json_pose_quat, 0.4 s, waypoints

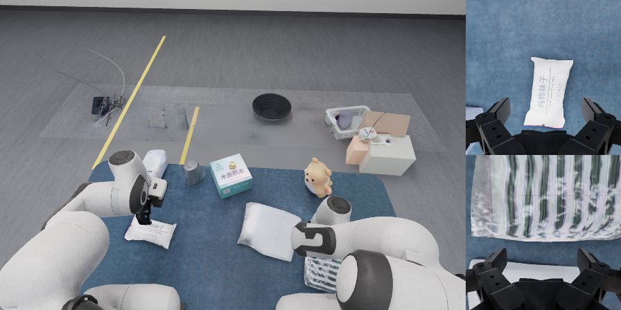R 284 -317 79, 0 0 -100, -97 24 0, 85. L 329 303 208, -1 -2 -100, -100 6 1, 85. Camera -81 -17 1072, 63 3 -78, 5 -100 0
{"right": {"position": [0.284, -0.317, 0.079], "rotation": [0.001, -0.618, 0.786, -0.001], "gripper": 0.085}, "left": {"position": [0.329, 0.303, 0.208], "rotation": [0.009, 0.684, -0.729, 0.002], "gripper": 0.085}}

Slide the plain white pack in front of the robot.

{"right": {"position": [0.347, -0.187, 0.073], "rotation": [-0.003, -0.594, 0.804, 0.000]}, "left": {"position": [0.328, 0.351, 0.109], "rotation": [0.001, 0.637, -0.771, 0.000]}}
